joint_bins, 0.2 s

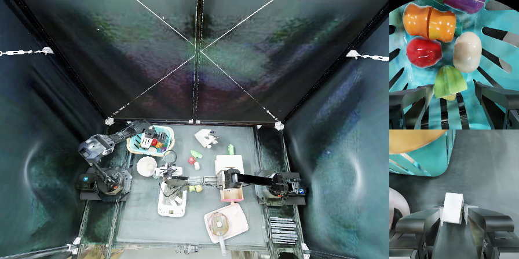R joints 1 61 -53 -41 74 99, 123 155 26, 64 16 -75, 8 -99 -14, 22. L joints 52 9 27 5 68 54, 244 306 58, -14 20 -97, -99 7 15, 57. Camera -208 12 1220, 44 -1 -90, 2 -100 2

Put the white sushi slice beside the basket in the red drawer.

128 123 133 130 127 126 0 128 128 128 128 128 128 250
